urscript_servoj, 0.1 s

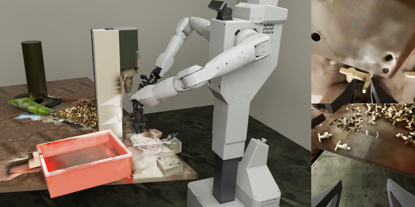R joints 13 -98 38 104 -78 17 9, 452 -494 137, 73 38 -57, 45 -89 -2, 60. L joints 75 14 -111 -67 38 54 41, 609 -37 42, -1 2 -100, -99 -13 1, 20. Torso joints -226. Base. Head -6 56. Camera 1101 1683 888, -31 -89 -34, -94 33 0
servoj([0.2306, -1.7019, 0.6636, 1.8089, -1.3630, 0.2972, 0.1485]) # right
rq_move(85) # right
servoj([1.3153, 0.2447, -1.9377, -1.1693, 0.6564, 0.9396, 0.7178]) # left
rq_move(198) # left
set_torso([-0.226])
set_base([0.000, 0.000, 0.0000])
set_head([-0.0998, 0.9790])

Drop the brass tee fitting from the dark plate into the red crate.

rq_move(81) # right
servoj([1.2842, 0.2459, -1.8785, -1.1603, 0.5692, 0.9431, 0.7461]) # left
rq_move(199) # left
set_base([0.000, 0.000, 0.0006])
